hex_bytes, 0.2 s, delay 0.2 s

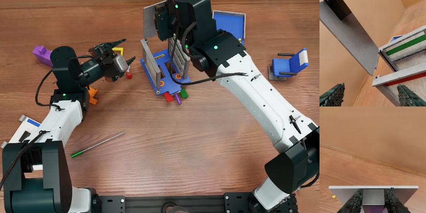R 8 569 461, -40 43 81, 91 6 42, 22. L -90 665 396, 78 13 62, 44 59 -67, 49. Camera 899, 0 95 33, 100 0 0

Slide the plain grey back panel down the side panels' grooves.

7FD7EA7FE800800800E29800800800800800800720
